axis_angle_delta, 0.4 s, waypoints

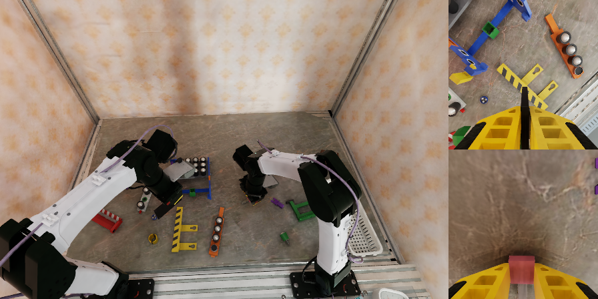R 299 -118 15, 1 1 -100, -88 -47 -1, 19. L 226 139 181, 8 -26 -96, -71 -69 13, 6. Camera -119 16 833, 62 -4 -78, -5 -100 2

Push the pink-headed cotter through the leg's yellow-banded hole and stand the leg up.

right position: 0.0 0.0 4.2; rotation: 0.69 -0.72 -0.08 0.5; gripper: 0.0
left rotation: -0.60 0.69 0.40 0.1; gripper: 0.0
